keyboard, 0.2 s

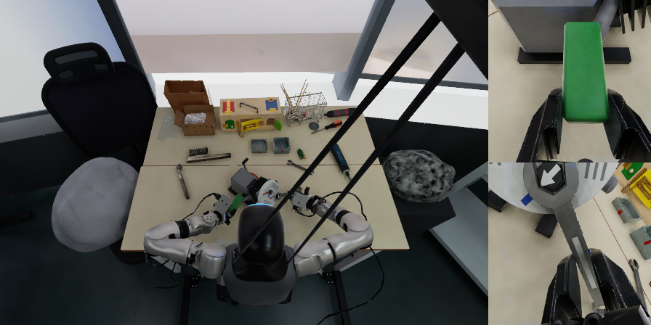R 180 981 452, -67 45 59, 14 -71 70, 14. L -59 984 392, 50 63 60, 77 0 -64, 30. Camera 1061, -1 85 53, 100 1 0

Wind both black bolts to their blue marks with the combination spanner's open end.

R> d7 f2 w5 i3 q2 l3 x14 L> x30
